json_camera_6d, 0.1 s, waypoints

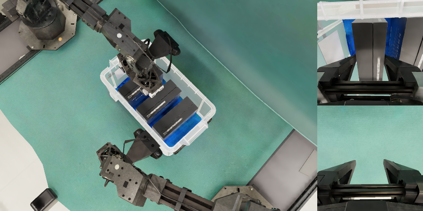R -102 188 790, -1 24 97, 66 73 -17, 56. L -55 -73 831, -1 26 97, 66 73 -18, 51. Camera 895, 0 -26 -97
{"right": {"position": [-0.102, 0.188, 0.790], "rotation": [0.754, -0.637, 0.164, 0.657, 0.733, -0.174], "gripper": 0.056}, "left": {"position": [-0.055, -0.073, 0.831], "rotation": [0.749, -0.638, 0.179, 0.662, 0.726, -0.184], "gripper": 0.051}}

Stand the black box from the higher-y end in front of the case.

{"right": {"position": [-0.101, 0.188, 0.789], "rotation": [0.754, -0.636, 0.164, 0.656, 0.732, -0.184], "gripper": 0.056}, "left": {"position": [-0.053, -0.094, 0.741], "rotation": [0.748, -0.638, 0.180, 0.663, 0.721, -0.202], "gripper": 0.034}}
